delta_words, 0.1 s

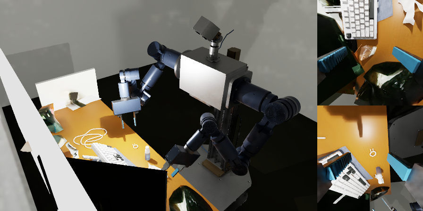R -176 1011 1270, 10 96 -28, 94 0 33, 70. L 40 978 862, -60 78 -18, 65 60 47, 92. Base. Head -22 52. Camera 1141, 0 56 83, 100 0 0

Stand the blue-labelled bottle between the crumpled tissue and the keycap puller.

R left 6 up 1 away 5 cw 1 open 1 L tipaway 0 close 1 B500500500 E500500
